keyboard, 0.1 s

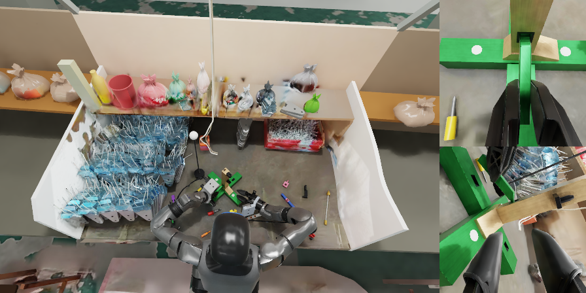R 94 1031 423, -82 17 55, 9 -91 42, 27. L -10 1055 441, 54 67 51, 69 -1 -72, 10. Camera 1120, 0 83 56, 100 -1 0

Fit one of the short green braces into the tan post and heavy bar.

L> d1 f2 w1 i2 l2 x10
